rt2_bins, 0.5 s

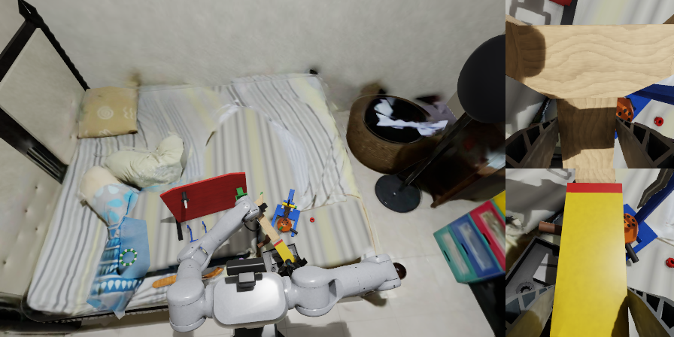R 203 -207 178, 70 7 -71, 40 -86 31, 53. L 434 -81 227, 23 -23 -94, 40 -86 31, 44. Camera -106 -20 1524, 55 -4 -84, -10 -99 -2

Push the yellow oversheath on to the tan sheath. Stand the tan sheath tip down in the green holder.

0 146 134 126 132 125 133 216 128 128 128 128 128 128 255
